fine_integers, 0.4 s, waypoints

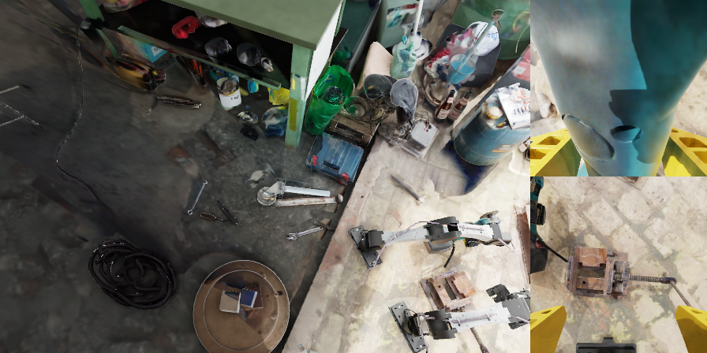R 271 -242 374, 44 0 -90, 3 -100 1, 94. L 486 70 100, 18 39 -90, -10 -91 -41, 58. Camera -633 -22 1775, 17 41 -90, 93 -38 0
27135,-24211,37387,30534,431,7131,9400,48624,6956,10001,-27106,1913,-2127,5812

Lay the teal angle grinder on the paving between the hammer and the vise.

27137,-24210,37399,30533,430,7139,9400,47292,7928,5801,-26258,2240,-1162,1895
